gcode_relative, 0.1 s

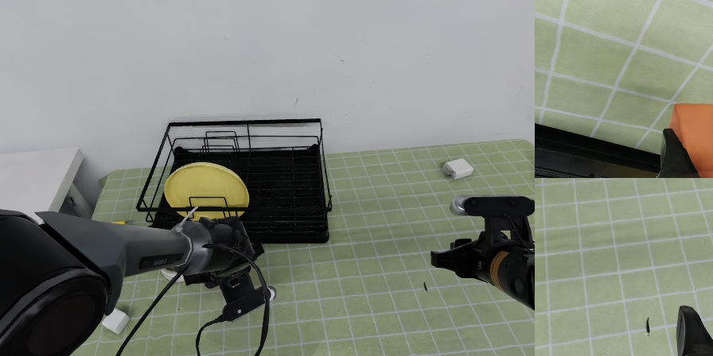R 293 -253 173, 66 -9 -75, -9 -100 4, 21. L 333 148 69, 35 20 -91, -41 91 5, 32. Camera 25 38 651, 68 3 -73, -2 -100 -6

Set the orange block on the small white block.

T1 G91 G1 X0.0 Y0.0 Z0.0 A0.0 B0.0 C0.0 S20.8
T2 G91 G1 X-3.6 Y14.7 Z1.0 A0.1 B0.0 C2.1 S20.6
